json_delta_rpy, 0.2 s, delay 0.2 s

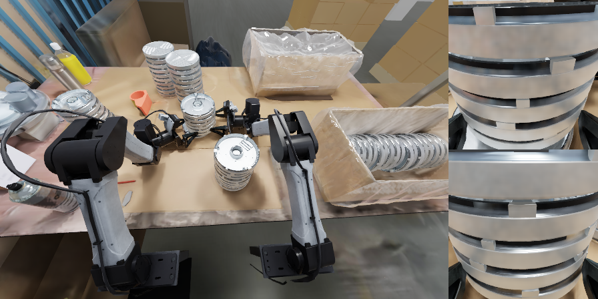R 530 8 44, 11 99 -8, 99 -11 2, 98. L 498 121 45, 60 -79 -12, -80 -60 0, 97. Camera 52 2 548, 54 -5 -84, -6 -100 3

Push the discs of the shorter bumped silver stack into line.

{"right": {"position": {"x": -0.7, "y": -0.6, "z": 0.2}, "rotation": {"roll": 0.3, "pitch": -0.4, "yaw": 0.3}}, "left": {"position": {"x": -4.5, "y": -6.5, "z": 1.2}, "rotation": {"roll": -0.2, "pitch": -0.2, "yaw": -1.8}, "grip": 1.00}}
